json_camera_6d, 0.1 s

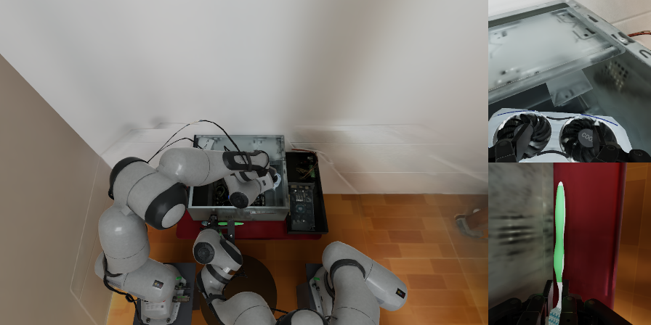R -128 283 1199, 1 -2 100, 0 100 2, 15. L 95 43 1254, 33 -26 91, 87 45 -18, 73. Camera 1222, 0 -48 -88
{"right": {"position": [-0.128, 0.283, 1.199], "rotation": [1.000, 0.000, -0.006, 0.000, 1.000, 0.015], "gripper": 0.015}, "left": {"position": [0.095, 0.043, 1.254], "rotation": [0.364, -0.851, -0.377, 0.873, 0.453, -0.181], "gripper": 0.073}}

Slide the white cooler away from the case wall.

{"right": {"position": [-0.126, 0.284, 1.196], "rotation": [1.000, 0.000, -0.004, 0.000, 1.000, 0.008], "gripper": 0.015}, "left": {"position": [0.106, 0.033, 1.269], "rotation": [0.361, -0.853, -0.377, 0.871, 0.453, -0.189], "gripper": 0.074}}
